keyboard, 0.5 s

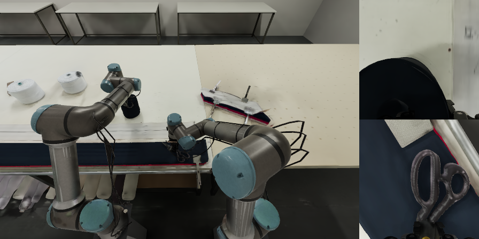R -27 903 524, 0 100 0, -52 0 -85, 22. L -400 807 859, 0 100 0, 5 0 -100, 40. Camera 940, 0 75 66, 100 0 0

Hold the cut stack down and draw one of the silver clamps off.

R> z24 L> f2 z32
